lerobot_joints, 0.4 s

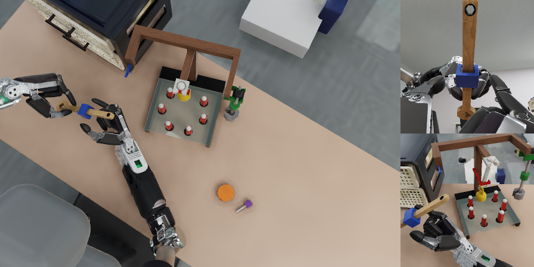R joints -52 2 38 -65 -52 -29 15, 359 119 197, -4 67 74, 100 6 0, 59, tips 22 4 163, 10 76 151, -2 34 79, -16 33 80, -26 24 71. L joints -48 71 -34 -109 32 36 -22, 356 170 185, -1 -61 -79, 100 0 -1, 13, tips -23 31 158, -10 52 146, 2 34 81, 17 32 80, 27 23 72. Camera 226 -231 1097, 21 8 -97, 39 -92 1
{"right_j1.pos": -51.6, "right_j2.pos": 2.2, "right_j3.pos": 37.8, "right_j4.pos": -64.9, "right_j5.pos": -51.7, "right_j6.pos": -29.2, "right_j7.pos": 15.3, "right_grip.pos": 57, "right_thumb_x.pos": 22.4, "right_thumb_y.pos": 4.1, "right_thumb_z.pos": 163.2, "right_index_x.pos": 9.9, "right_index_y.pos": 75.7, "right_index_z.pos": 151.3, "right_middle_x.pos": -1.9, "right_middle_y.pos": 33.9, "right_middle_z.pos": 79.3, "right_ring_x.pos": -16.1, "right_ring_y.pos": 33.2, "right_ring_z.pos": 79.7, "right_little_x.pos": -25.7, "right_little_y.pos": 24.4, "right_little_z.pos": 71.3, "left_j1.pos": -48.2, "left_j2.pos": 70.5, "left_j3.pos": -33.9, "left_j4.pos": -108.8, "left_j5.pos": 32.4, "left_j6.pos": 36.1, "left_j7.pos": -22.3, "left_grip.pos": 12, "left_thumb_x.pos": -23.5, "left_thumb_y.pos": 30.8, "left_thumb_z.pos": 158.4, "left_index_x.pos": -10.1, "left_index_y.pos": 52.5, "left_index_z.pos": 146.0, "left_middle_x.pos": 1.5, "left_middle_y.pos": 33.8, "left_middle_z.pos": 80.7, "left_ring_x.pos": 17.0, "left_ring_y.pos": 32.3, "left_ring_z.pos": 80.3, "left_little_x.pos": 26.5, "left_little_y.pos": 23.4, "left_little_z.pos": 71.8}

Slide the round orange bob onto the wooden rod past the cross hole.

{"right_j1.pos": -49.8, "right_j2.pos": -10.8, "right_j3.pos": 39.7, "right_j4.pos": -69.6, "right_j5.pos": -45.2, "right_j6.pos": -29.1, "right_j7.pos": 19.9, "right_grip.pos": 65, "right_thumb_x.pos": 22.4, "right_thumb_y.pos": 4.1, "right_thumb_z.pos": 163.2, "right_index_x.pos": 9.9, "right_index_y.pos": 75.7, "right_index_z.pos": 151.3, "right_middle_x.pos": -1.9, "right_middle_y.pos": 33.9, "right_middle_z.pos": 79.2, "right_ring_x.pos": -16.1, "right_ring_y.pos": 33.2, "right_ring_z.pos": 79.7, "right_little_x.pos": -25.7, "right_little_y.pos": 24.4, "right_little_z.pos": 71.3, "left_j1.pos": -48.9, "left_j2.pos": 69.7, "left_j3.pos": -34.5, "left_j4.pos": -105.1, "left_j5.pos": 30.9, "left_j6.pos": 33.8, "left_j7.pos": -23.4, "left_grip.pos": 0, "left_thumb_x.pos": -23.5, "left_thumb_y.pos": 30.3, "left_thumb_z.pos": 158.6, "left_index_x.pos": -10.1, "left_index_y.pos": 52.3, "left_index_z.pos": 146.0, "left_middle_x.pos": 1.5, "left_middle_y.pos": 33.8, "left_middle_z.pos": 80.7, "left_ring_x.pos": 17.0, "left_ring_y.pos": 32.3, "left_ring_z.pos": 80.3, "left_little_x.pos": 26.5, "left_little_y.pos": 23.4, "left_little_z.pos": 71.8}
